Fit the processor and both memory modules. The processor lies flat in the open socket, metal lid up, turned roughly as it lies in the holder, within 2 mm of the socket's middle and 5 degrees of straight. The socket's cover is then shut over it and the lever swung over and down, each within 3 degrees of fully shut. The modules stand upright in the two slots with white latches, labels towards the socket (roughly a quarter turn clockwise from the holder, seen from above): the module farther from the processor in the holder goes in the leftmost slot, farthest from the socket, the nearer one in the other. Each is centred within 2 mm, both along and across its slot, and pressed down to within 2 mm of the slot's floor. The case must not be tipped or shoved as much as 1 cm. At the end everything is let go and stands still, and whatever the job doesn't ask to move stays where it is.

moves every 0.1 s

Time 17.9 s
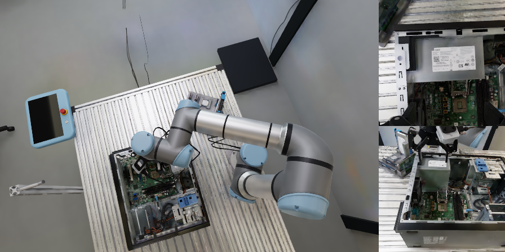C575 R466761285506600499522498403087

R504500506500501500462
R507500512500502500462
R518499528500505501464
R525499540500507501480
R534499554501510501495
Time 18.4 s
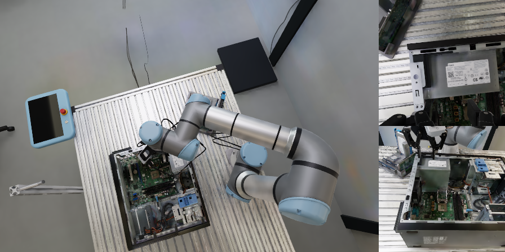C575 R471760293505600499517498402049

R536499559501511501500
R539499563501512501500
R539499564500511501500
R539499563500511501500
R539499563500511501500
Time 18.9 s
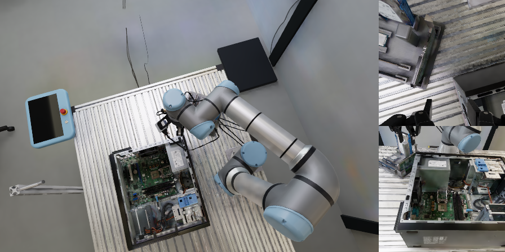C575 R490760324503600499498499400049

R540499563501512501500
R540499563500511501500
R540500563501511502500
R539501563500511502500
R537509563501512501500
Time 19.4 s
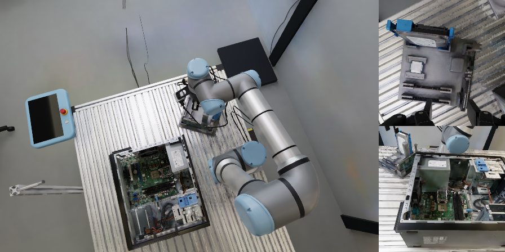C575 R508760352501600499480500402049

R537517561500511501500
R532535552501509501500
R527548543500507501500
R516556526500505500500
R510553516500503500500
